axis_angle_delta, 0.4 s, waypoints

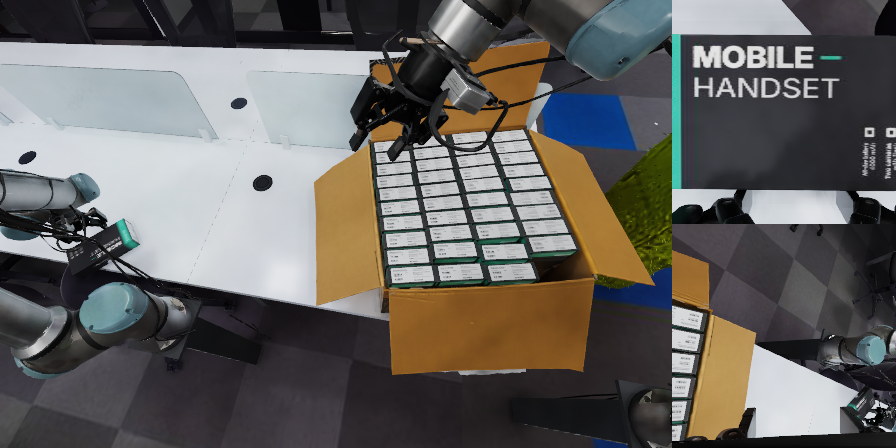R 277 63 505, -28 50 -82, -32 76 57, 71. L 232 1005 20, 0 0 -100, -74 67 0, 71. Camera -62 20 879, 46 18 -87, 19 -98 -10

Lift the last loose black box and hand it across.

right position: 0.0 0.0 0.0; gripper: 7.1
left position: -2.8 -1.0 0.0; rotation: 0.00 -0.04 1.00 9.6; gripper: 7.2
